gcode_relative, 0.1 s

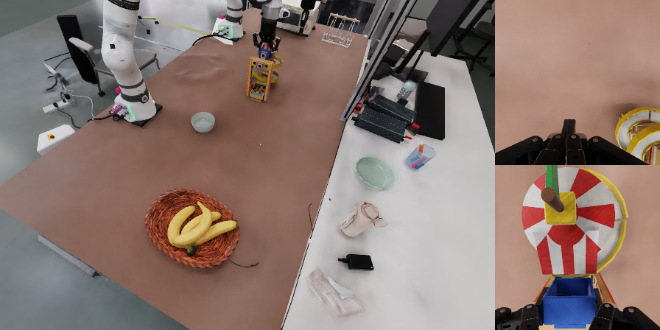R 472 -52 248, 0 0 -100, 99 10 0, 53. L 570 254 281, 0 0 -100, 11 -99 0, 0. Camera 851 -1151 851, -20 55 -81, 90 43 7

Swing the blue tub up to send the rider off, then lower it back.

T1 G91 G1 X0.6 Y-8.8 Z1.2 A0.3 B-0.1 C0.1 S12.2
T2 G91 G1 X0.0 Y0.0 Z0.0 A0.0 B0.0 C0.0 S0.5
